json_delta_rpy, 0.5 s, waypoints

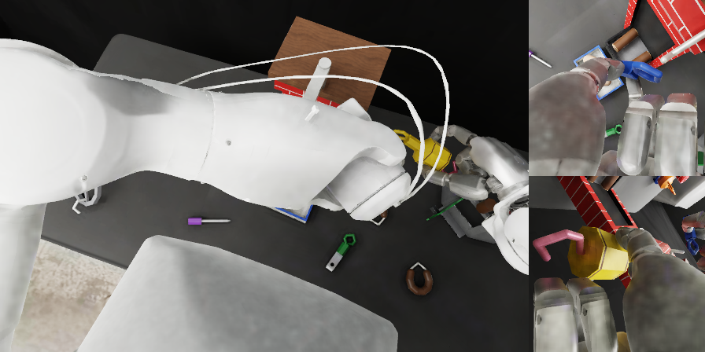R 517 -228 253, 15 63 -76, -98 18 -5, 44, tips -50 -72 198, -49 -125 198, -22 -77 96, -3 -81 91, 17 -87 82. L 462 -51 285, 57 55 -61, 25 -83 -51, 9, tips -37 94 189, -37 110 190, -17 82 97, 2 84 90, 22 86 82. Camera 197 -12 875, 30 9 -95, 28 -96 0

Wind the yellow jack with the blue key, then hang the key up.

{"right": {"position": {"x": 0.1, "y": -0.4, "z": 0.1}, "rotation": {"roll": 0.0, "pitch": -0.1, "yaw": 0.0}, "grip": 0.00, "thumb": {"thumb_x": -0.1, "thumb_y": 0.3, "thumb_z": 0.1}, "index": {"index_x": 0.0, "index_y": -0.1, "index_z": 0.0}, "middle": {"middle_x": 0.0, "middle_y": -0.1, "middle_z": -0.1}, "little": {"little_x": -0.1, "little_y": -0.1, "little_z": -0.1}}, "left": {"position": {"x": 10.1, "y": -0.6, "z": 1.3}, "rotation": {"roll": -0.2, "pitch": 0.0, "yaw": 0.0}, "grip": 0.00, "thumb": {"thumb_x": 0.1, "thumb_y": -0.1, "thumb_z": 0.1}, "index": {"index_x": 0.0, "index_y": -0.1, "index_z": -0.1}}}
